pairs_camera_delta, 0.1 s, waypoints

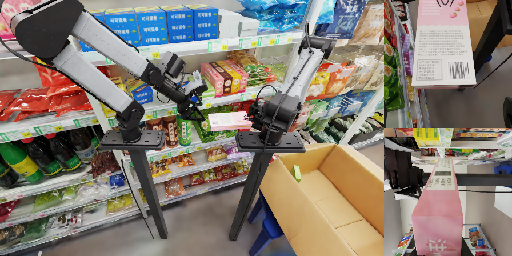R 211 -30 705, -100 8 -3, 4 75 66, 18. L 32 -67 661, 77 46 45, 6 64 -76, 98. Camera 419, -2 -76 -65

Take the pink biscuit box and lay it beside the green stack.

R: position x=+0 y=-4 z=-2 rotation rx=-0.7 ry=-0.2 rz=+0.8 grip=-6 | L: rotation rx=+0.1 ry=-0.9 rz=+0.1 grip=+1
